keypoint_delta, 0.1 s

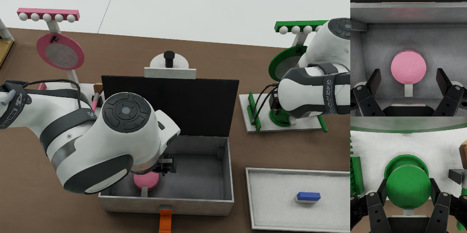R 337 688 530, 2 98 18, 100 -3 5, 65. L -65 683 330, 1 98 19, 100 0 -4, 88. Camera 733, 1 81 59, 100 -1 0

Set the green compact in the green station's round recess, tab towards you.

R500501503536497503455501500
